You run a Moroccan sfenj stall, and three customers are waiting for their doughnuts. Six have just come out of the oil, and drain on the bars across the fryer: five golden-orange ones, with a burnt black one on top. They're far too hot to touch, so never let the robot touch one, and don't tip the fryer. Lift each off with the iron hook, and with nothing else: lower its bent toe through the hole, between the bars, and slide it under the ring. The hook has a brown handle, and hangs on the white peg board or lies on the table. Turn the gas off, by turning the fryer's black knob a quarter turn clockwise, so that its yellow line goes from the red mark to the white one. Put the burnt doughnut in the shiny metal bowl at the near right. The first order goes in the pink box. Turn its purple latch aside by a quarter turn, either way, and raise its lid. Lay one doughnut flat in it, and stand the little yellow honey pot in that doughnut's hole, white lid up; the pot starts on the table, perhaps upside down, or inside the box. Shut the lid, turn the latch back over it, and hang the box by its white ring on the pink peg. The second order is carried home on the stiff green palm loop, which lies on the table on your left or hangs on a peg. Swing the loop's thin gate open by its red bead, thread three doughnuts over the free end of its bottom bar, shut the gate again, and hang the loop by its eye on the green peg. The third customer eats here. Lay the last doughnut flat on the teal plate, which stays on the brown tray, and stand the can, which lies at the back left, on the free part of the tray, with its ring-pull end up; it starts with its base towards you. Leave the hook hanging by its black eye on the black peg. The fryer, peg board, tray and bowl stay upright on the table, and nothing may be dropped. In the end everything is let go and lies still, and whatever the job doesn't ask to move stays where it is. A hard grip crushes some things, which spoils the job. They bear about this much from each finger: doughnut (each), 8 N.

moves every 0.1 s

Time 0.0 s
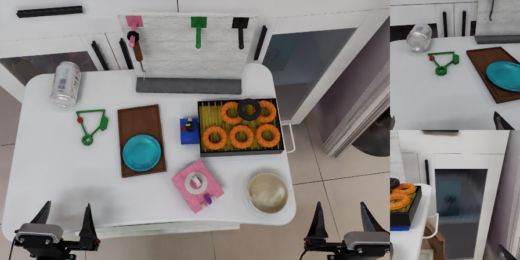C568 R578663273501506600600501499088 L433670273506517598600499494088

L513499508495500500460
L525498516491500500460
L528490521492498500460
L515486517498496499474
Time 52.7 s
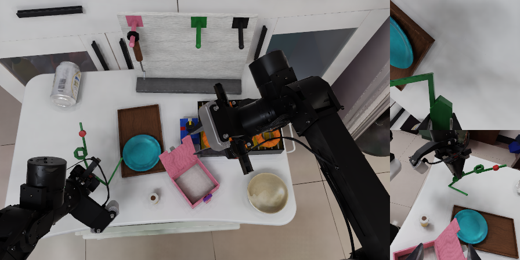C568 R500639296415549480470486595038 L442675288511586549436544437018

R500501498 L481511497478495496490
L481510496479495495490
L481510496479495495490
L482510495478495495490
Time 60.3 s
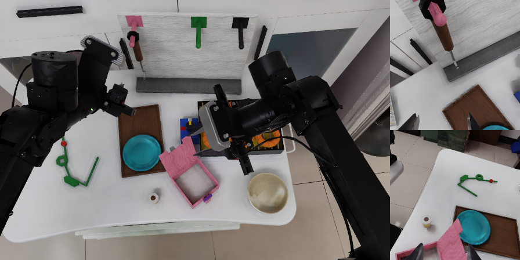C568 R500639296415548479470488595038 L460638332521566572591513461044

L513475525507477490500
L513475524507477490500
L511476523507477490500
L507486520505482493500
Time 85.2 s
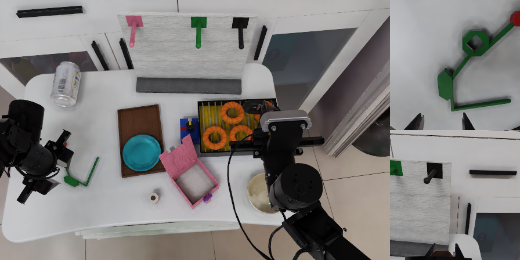C568 R538634315494507600600500506016 L423679290499600499544501590035

R506494467493495499490
R506496469492496499490
R506500468491496499490
R506504466491495499490
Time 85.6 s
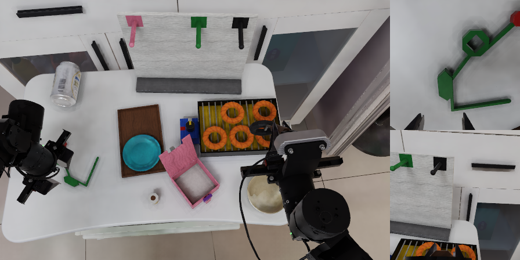C568 R541631302488515598599499512016 L423679290499600499544501590035

R506505468492496499490
R506509468492496499490
R507514466491496499490
R507514469491497499490
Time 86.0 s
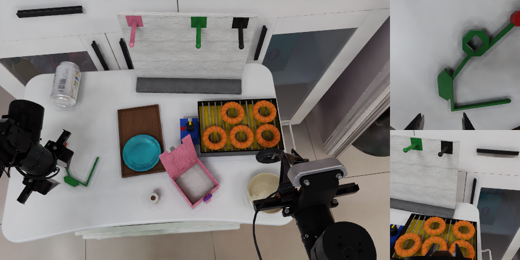C568 R543632290483522596598499517016 L423679290499600499544501590035

R506515473492497499490
R505516476493497499490
R505514479494498499490
R504511483495499499490
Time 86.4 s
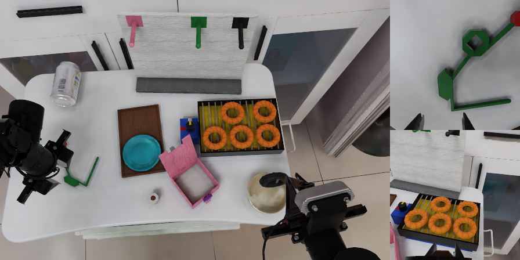C568 R545636279478530593597500523016 L423679290499600499544501590035

R504510487496500499490
R503508493497500500490
R503508496
R502508497498500500490
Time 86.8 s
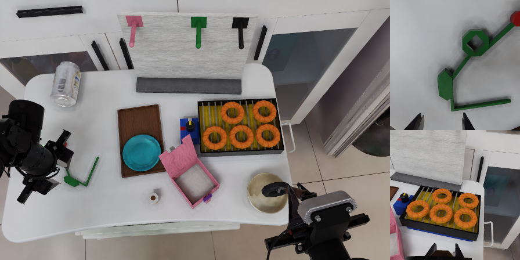C568 R546638276477532592597500524016 L423679290499600499544501590035

R501508496
R500508496497500500490
R501508496
R501508497
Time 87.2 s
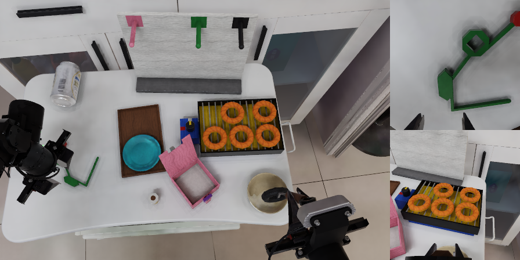C568 R546641274476534591597500525016 L423679290499600499544501590035

R501506498
R501503500
R502502501
R502501501
R501501501
R501502501
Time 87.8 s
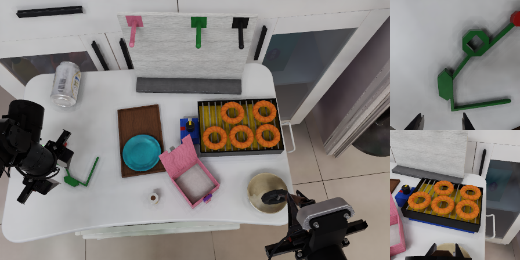C568 R547642274477535591597500525016 L423679290499600499544501590035

R501501502
hold
hold
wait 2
R500514501494500499490
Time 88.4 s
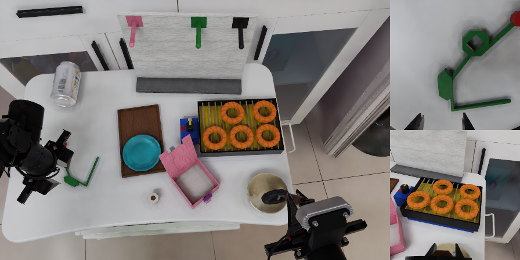C568 R547643274478536591597500524016 L423679290499600499544501590035

R499528503489500497490
R499533494490498498490
R501529486495498500490
R499520497495499499490
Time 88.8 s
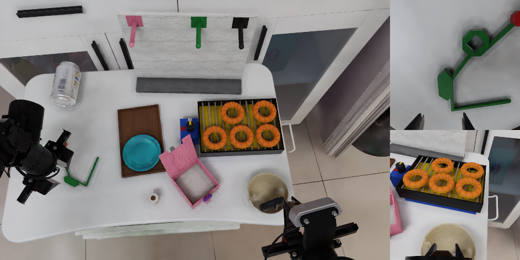C568 R547653272478545587597501524016 L423679290499600499544501590035

R496514512492500498490
R493510519491499498490
R492506519493498499490
R492505517493498499490
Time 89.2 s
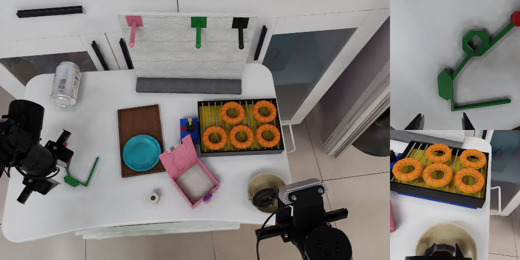C568 R546658279481555581597500523016 L423679290499600499544501590035

R493506516493498499490
R494508515493498499490
R494510513492498498490
R494509511493498498490
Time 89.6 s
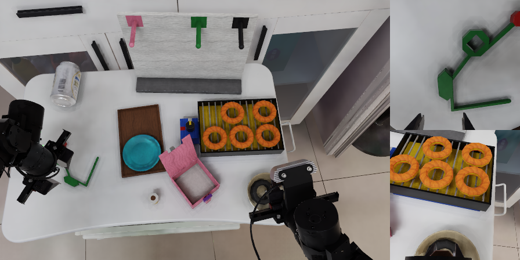C568 R544660285482562576597501522016 L423679290499600499544501590035

R495509509494498498490
R497509506494498498490
R497509505494498499490
R498507502495498499490
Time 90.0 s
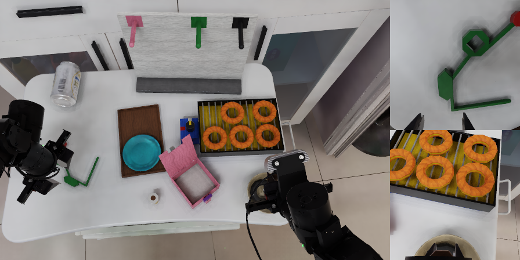C568 R543664288483568571597501523016 L423679290499600499544501590035

R498506499496498499490
R500503493498498499490
R501502489
R502499487
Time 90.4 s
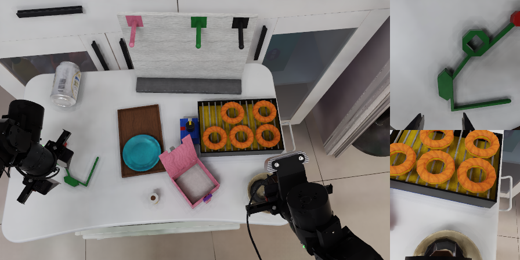C568 R544664287482569570597501524016 L423679290499600499544501590035

R503497487
R503486489
R502476492
R502461495
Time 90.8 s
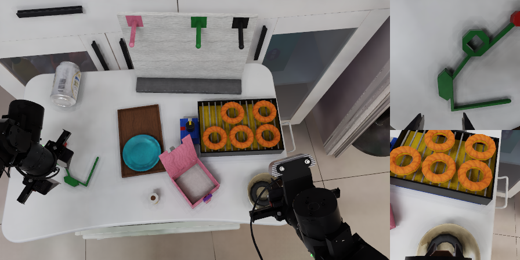C568 R544657284482569570597501524016 L423679290499600499544501590035

R502454496
R502472496
R502495496
R501507495497500498490
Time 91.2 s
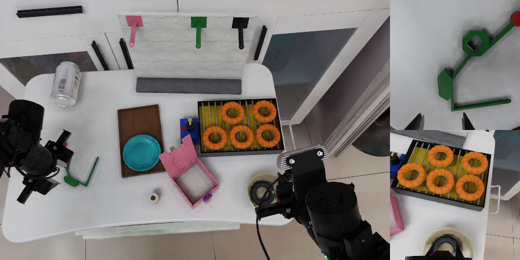C568 R544646284482569570597501524016 L423679290499600499544501590035

R500503497
R500503498
R501503498
R500502499
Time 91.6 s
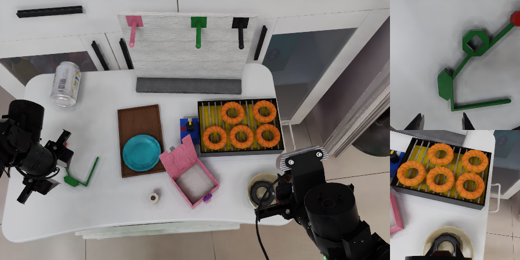C568 R544647283483569570597500524016 L423679290499600499544501590035

hold
hold
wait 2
R490494509504502501490
R480487518509504502490
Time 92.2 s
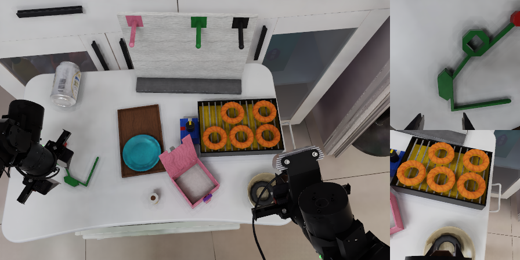C568 R542647284484569571597499523016 L423679290499600499544501590035

R480484519511504503490
R480481522513505503490
R476481524514506503490
R479484521511505503490
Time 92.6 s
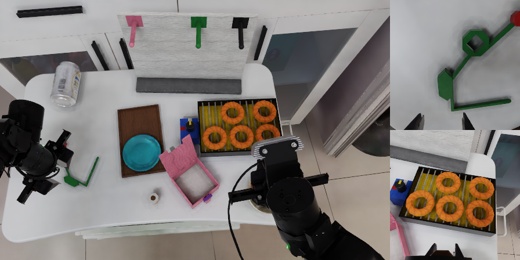C568 R533643292486558580598498518016 L423679290499600499544501590035

R479487522512505504490
R476490525514506504490
R479492521512504503490
R481497520511505503490
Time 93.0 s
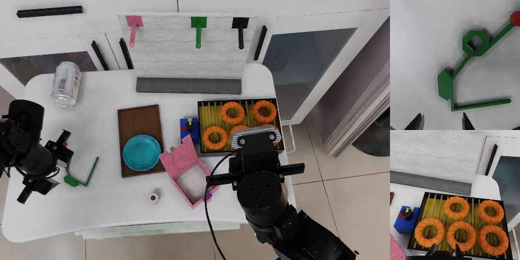C568 R525642300490547588599499512016 L423679290499600499544501590035

R481500520511505503490
R480502518511504503490
R488498512508503502490
R492498509507502502490
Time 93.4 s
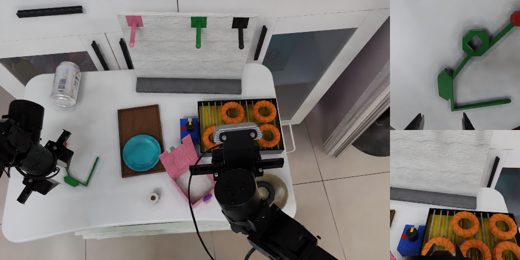C568 R519644305492538592600500508016 L423679290499600499544501590035

R493502508506502501490
R493504508506502501490
R494503506505501501490
R495500505504501501490
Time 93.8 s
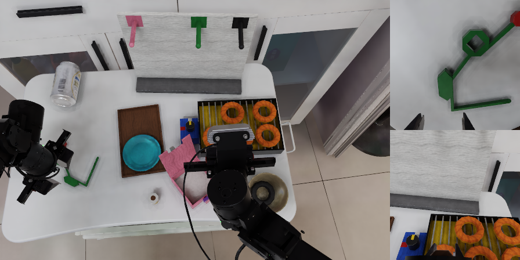C568 R517647307494533594600500506016 L423679290499600499544501590035

R495500505504501501490
R496501505504501500490
R496501505504501501490
R496500503503501501490
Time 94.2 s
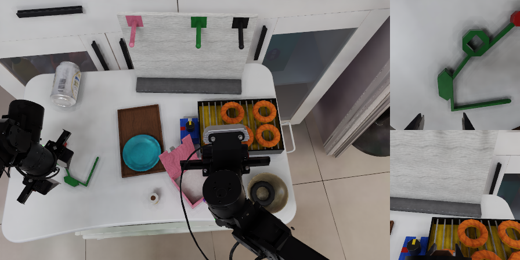C568 R515649309495530595600501505016 L423679290499600499544501590035

R498498502
R500497501
R500497501
R500497501
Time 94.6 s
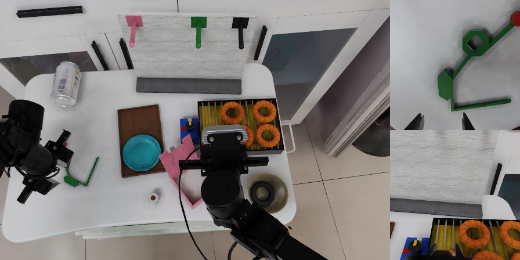C568 R515649309495529596600501505016 L423679290499600499544501590035

R500497501
R500498501
hold
hold
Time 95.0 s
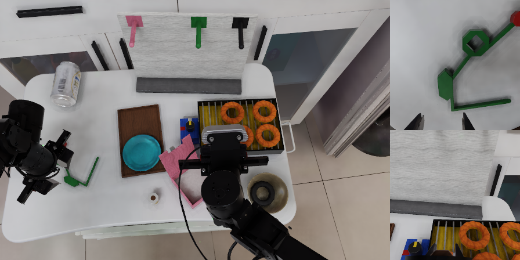C568 R514649309495528596600501505016 L423679290499600499544501590035

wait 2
R500504500
R500510499501500499490
R500519499
R499524500
